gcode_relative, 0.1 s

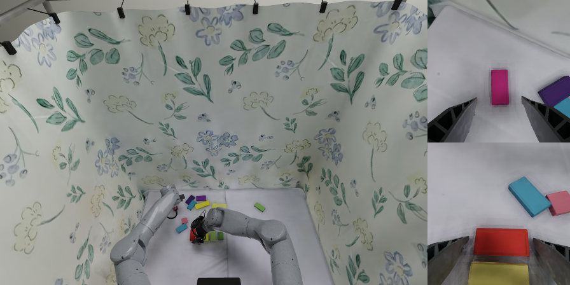R 411 147 16, 0 57 -82, 100 -1 0, 77. L 568 268 62, 31 16 -94, 46 -89 0, 55. Camera -40 -7 1254, 68 2 -73, 0 -100 -3

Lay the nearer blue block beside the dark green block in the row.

T1 G91 G1 X0.0 Y0.4 Z1.4 A0.0 B0.0 C0.0 S78.4
T2 G91 G1 X0.0 Y0.0 Z0.0 A0.0 B0.0 C0.0 S54.4
